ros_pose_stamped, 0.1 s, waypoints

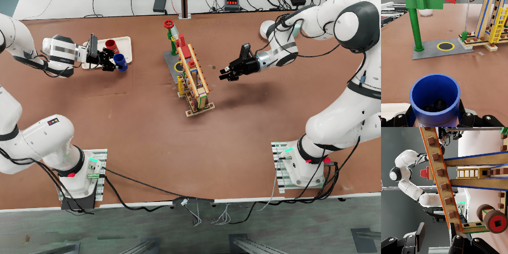R 347 -162 212, -30 96 0, -4 -1 -100, 41. L 556 365 82, 9 -86 -51, -99 -11 0, 61. Camera -257 11 1030, 39 -1 -92, -5 -100 -1
right_pose: {position: {x: 0.3467, y: -0.1623, z: 0.2115}, orientation: {x: -0.702, y: -0.092, z: 0.119, w: 0.696}}
right_gripper: {position: 0.0408}
left_pose: {position: {x: 0.5562, y: 0.3652, z: 0.0821}, orientation: {x: 0.647, y: -0.580, z: 0.368, w: 0.333}}
left_gripper: {position: 0.0606}

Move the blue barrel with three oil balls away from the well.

right_pose: {position: {x: 0.3465, y: -0.1623, z: 0.2115}, orientation: {x: -0.703, y: -0.091, z: 0.118, w: 0.695}}
right_gripper: {position: 0.0398}
left_pose: {position: {x: 0.5824, y: 0.3907, z: 0.0921}, orientation: {x: 0.627, y: -0.596, z: 0.365, w: 0.344}}
left_gripper: {position: 0.0204}
